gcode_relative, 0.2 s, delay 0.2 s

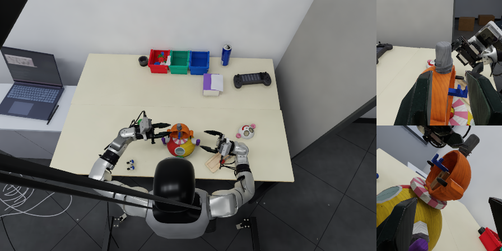R 286 -92 178, 18 96 20, 73 -26 63, 64. L 302 59 244, 19 -98 -2, -98 -19 -2, 30. Camera -110 -47 1058, 47 3 -88, 2 -100 -2

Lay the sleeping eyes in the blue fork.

T1 G91 G1 X0.0 Y0.0 Z0.0 A0.0 B0.0 C0.0 S63.9
T2 G91 G1 X0.1 Y0.4 Z0.8 A0.0 B0.0 C0.0 S29.4
